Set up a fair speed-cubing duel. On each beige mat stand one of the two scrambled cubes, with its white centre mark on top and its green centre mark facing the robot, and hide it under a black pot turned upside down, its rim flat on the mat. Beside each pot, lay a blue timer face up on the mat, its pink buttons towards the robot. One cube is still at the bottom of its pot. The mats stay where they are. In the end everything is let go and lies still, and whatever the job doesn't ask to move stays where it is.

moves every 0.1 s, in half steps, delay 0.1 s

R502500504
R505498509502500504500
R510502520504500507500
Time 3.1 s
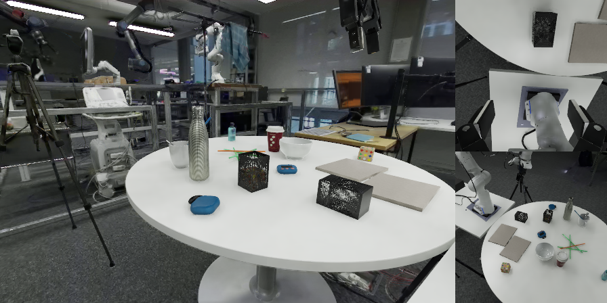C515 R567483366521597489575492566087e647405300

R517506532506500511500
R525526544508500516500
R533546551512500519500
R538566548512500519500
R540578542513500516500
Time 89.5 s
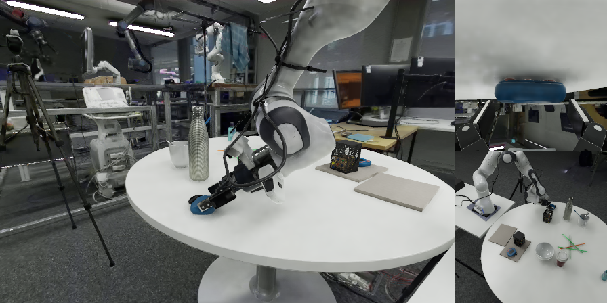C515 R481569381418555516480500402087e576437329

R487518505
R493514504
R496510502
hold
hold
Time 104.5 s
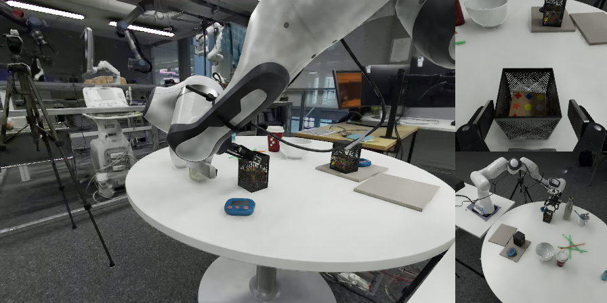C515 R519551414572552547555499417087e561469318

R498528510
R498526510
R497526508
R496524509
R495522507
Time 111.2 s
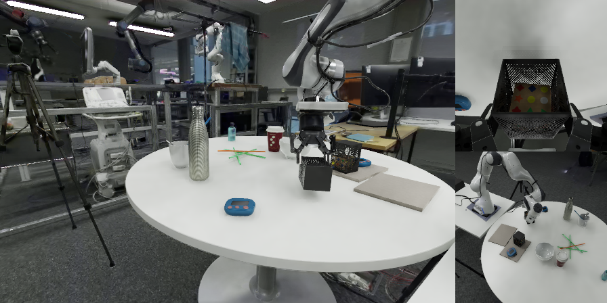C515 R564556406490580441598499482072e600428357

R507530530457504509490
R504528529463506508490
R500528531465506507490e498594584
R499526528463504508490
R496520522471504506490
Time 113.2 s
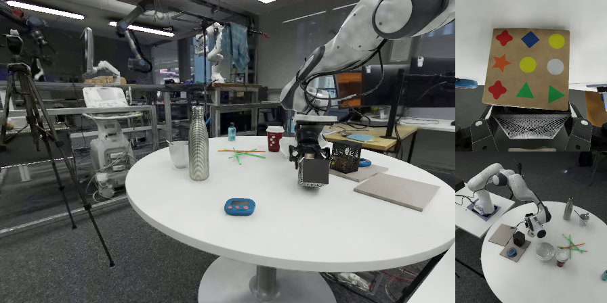C515 R565561413482549415598500479072e601455381

R499496498
R500498496
R500498496
hold
hold
hold
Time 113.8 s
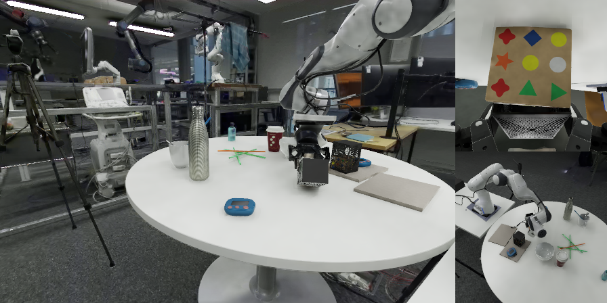C515 R565560413483550415598500480072e601455380

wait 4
R501496493
R499494489
R496488479
R494482471
R491474457
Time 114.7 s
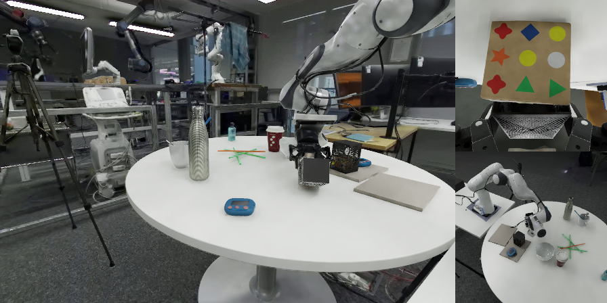C515 R565559411483549414598499480072e601452379

R488468446
R484466434511506499490
R481466424519512497490
R478470414529520494490
R479472407537526492490
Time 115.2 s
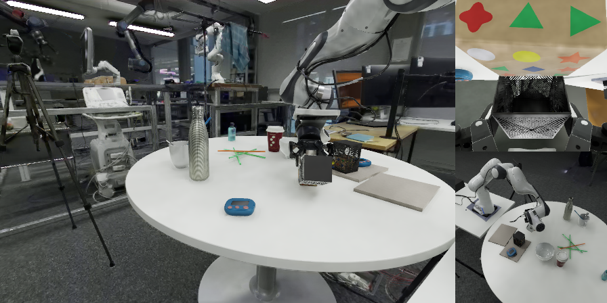C515 R562555402482551416598499478072e600443372

R480478405540530491490
R484482403543534487490
R486488408542534485490
R488492416540534486490
R489498431535528489490
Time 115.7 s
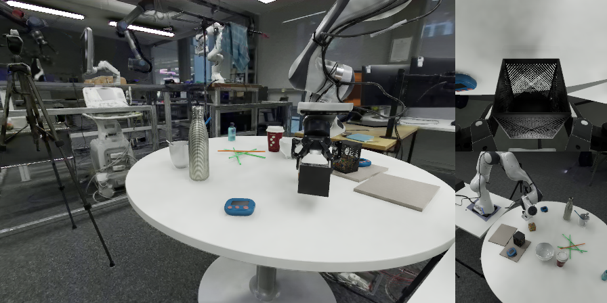C515 R556554385474573436592498460072e605421351

R493502447531524491490
R494506467525520492490
R494510480520516494490
R492514493516512496490
R489518501514510497490
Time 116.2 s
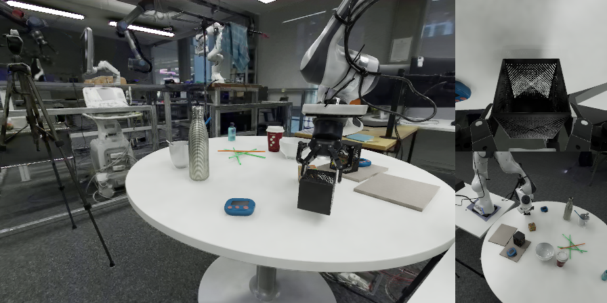C515 R556556376473581449587498450072e611413340

R488522506512506498490
R487522509509504500490
R486516512507504501490
R488518515507502501490
R487522518507500501490
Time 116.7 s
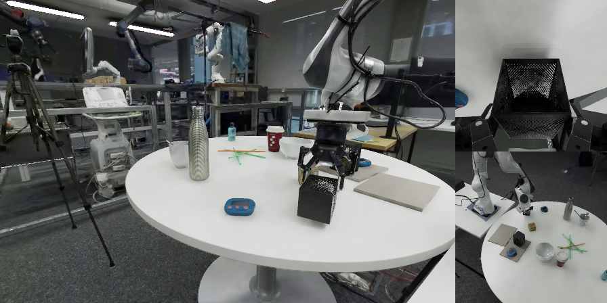C515 R556559373472583452584498446072e611413339

R488526520507498501490
R488524520507498501490
R488524520507498501490
R486524521507496501490
R486520521508496503490
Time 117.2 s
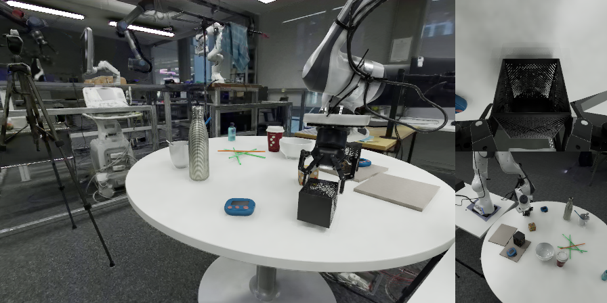C515 R557561373472583452584497445072e610413339

R485516523508496503490
R485514523508496503490
R485510523508496503490
R485510523506496503490
R484510522506496503490
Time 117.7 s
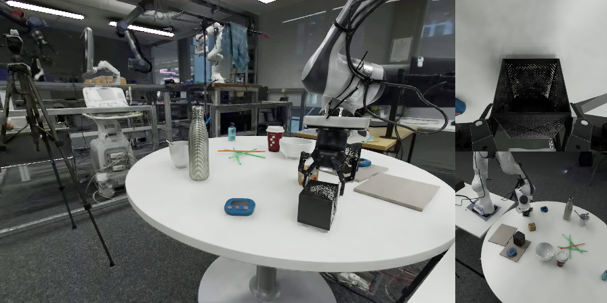C515 R557562373472584453584498446072e609414340

R486508521505496502490
R489508517
R493506513
R497502508
hold
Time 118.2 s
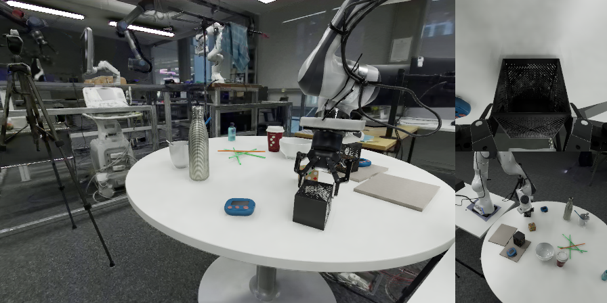C515 R555564376472585455585500447072e607415340

hold
R503498496
R502498495
R502498495
R502498495
R503498496
R503498496
R503498496
R503498496
R503496496498500501515
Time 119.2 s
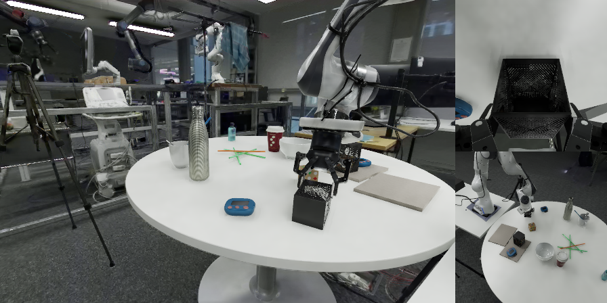C515 R555564376472585455585500447072e607415341

R503496496498500501515
R503492496500500500515
R504488500500500500510
R506476503
R508462507
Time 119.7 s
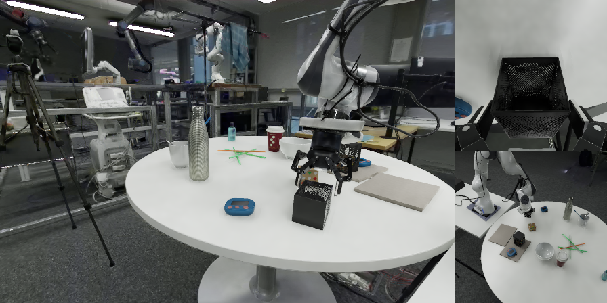C515 R554564376472585455585500447087e608414340

R513442511
R516426514
R510416515
R502412512501500497500
R480426508504496495500
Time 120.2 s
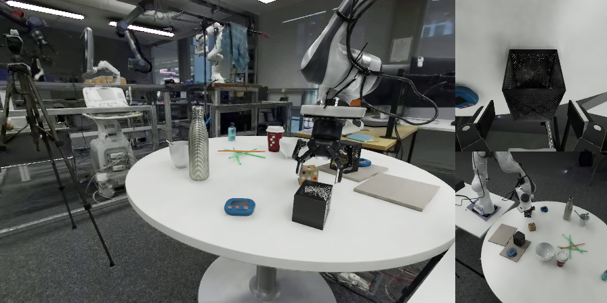C515 R555554379472584455585501448087e613412338

R457442504508492494500
R433462501510488493500
R414480499511484490500
R405494499511482487500
R401506504513482486500
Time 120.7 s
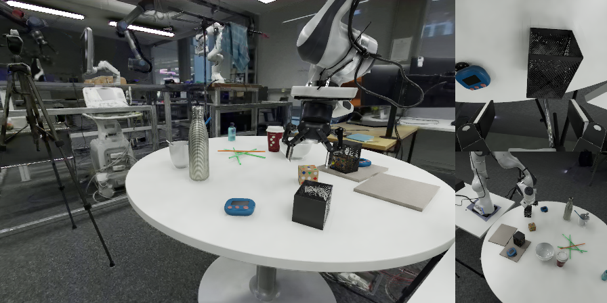C515 R545545379475587457589503455087e615410335

R401520508513482486500
R402528510513482486500
R403536512516482487500
R401538513516484487500
R404542514517484489500
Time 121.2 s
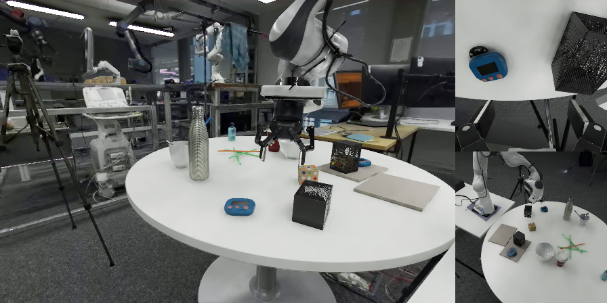C515 R530546377483590460593502465087e606414335

R407544512515486490500
R420544514514488493500
R431544515514490493500
R445542515512494494500
R453538513512496494500
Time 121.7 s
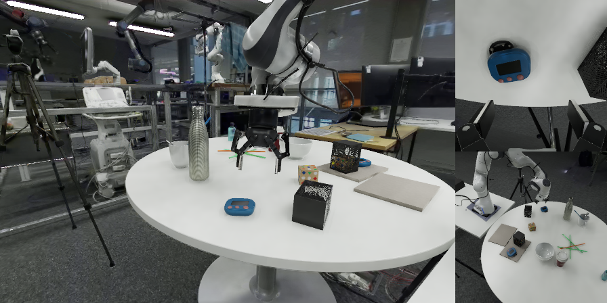C515 R516552377489593464596501473087e596420336

R459536512511496494500
R463534510511496494500
R464534509509496495500
R468536508509498495500
R472532508509498495500
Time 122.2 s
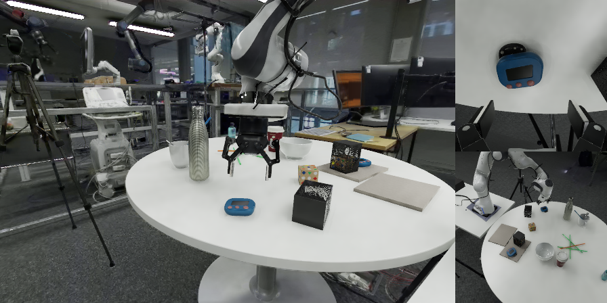C515 R511556377491593466597501476087e591424337

R477530507509498495500
R477528507509500495500
R479528507509500495500
R481526507507500496500
R480526506507500496500
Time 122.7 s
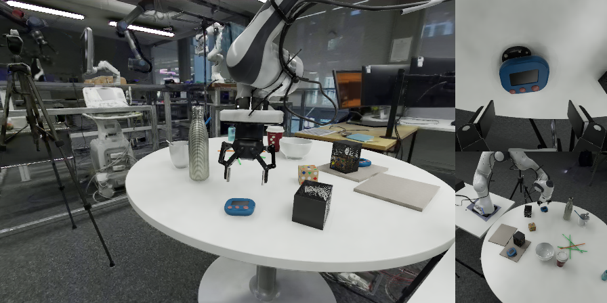C515 R510559377492594466597500477087e589426337

R481526507508500498500
R481522507508500498500
R483518506508500498500
R485514506505500497500
R485512506505500497500
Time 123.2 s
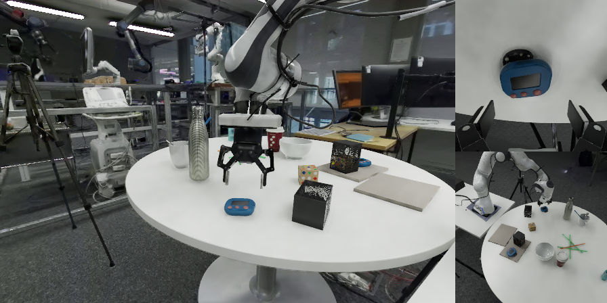C515 R509561377492594467597500477087e587427338

R487510505505500497500
R487512505505500497500
R488510504
R492510502
R496506502
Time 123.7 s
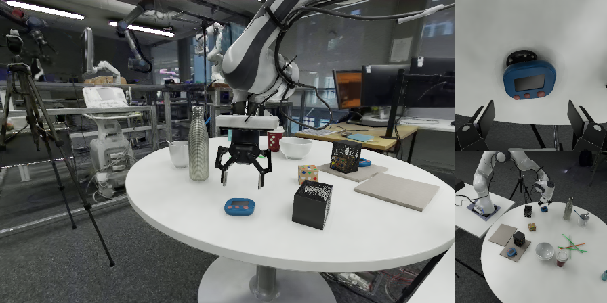C515 R507562377493595469597500477087e586428338

hold
R502498504
R504496503
R504496503
R504496503
R503496501
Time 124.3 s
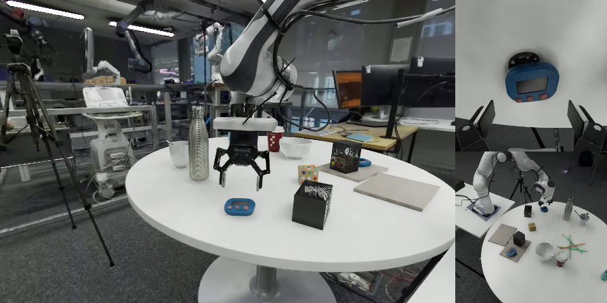C515 R507563378493595470597500477087e585429337

R502496499
R503498496
R503498496
R503498496
R503502496
R503506496
R502514495
R501524493
R500532491
R500540491
R497544490
